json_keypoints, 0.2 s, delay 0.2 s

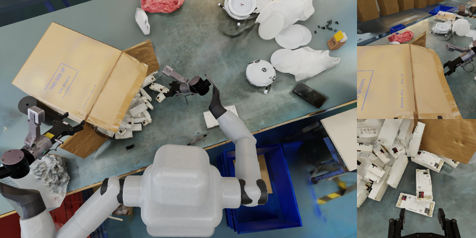R 535 74 91, 28 61 -74, 88 -47 -6, 58. L 263 423 397, 75 -35 -56, -42 -91 1, 71. Camera -5 6 1259, 30 1 -95, 1 -100 -1
{"right": {"points": [501.9, -0.1, 180.1, 500.6, 91.7, 93.6, 569.5, 55.3, 89.1]}, "left": {"points": [173.3, 465.6, 463.6, 244.3, 382.0, 397.2, 282.5, 464.1, 396.4]}}

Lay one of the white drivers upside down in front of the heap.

{"right": {"points": [507.4, 11.3, 174.9, 506.6, 102.5, 87.9, 574.5, 66.7, 83.7]}}
